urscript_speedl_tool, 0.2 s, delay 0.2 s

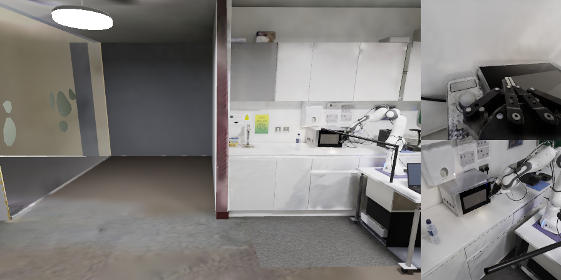R 1744 685 3058, -41 85 34, -91 -38 -16, 0. Camera 789, 0 21 98, 100 0 0

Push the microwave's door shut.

speedl(in_tool([-0.059, -0.010, 0.023, 0.00, 0.00, 0.00]), a=5)
rq_move(255)
